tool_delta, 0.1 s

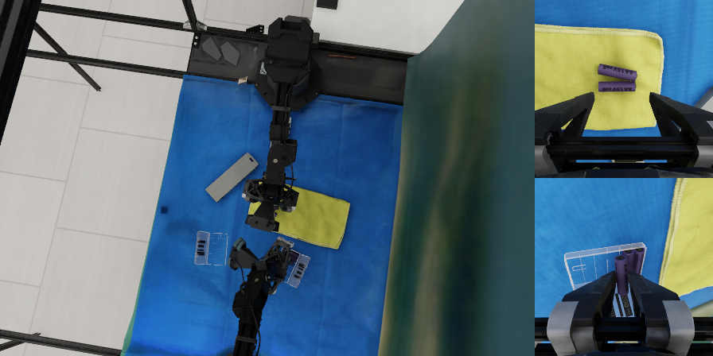R 44 1265 -6, 32 92 22, 33 -33 89, 12. L 2 1250 160, -6 98 -18, -97 -2 25, 65. Camera 1302, 0 98 18, 100 0 0

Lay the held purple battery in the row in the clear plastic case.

R497498502501499500494 L499496499500499499502
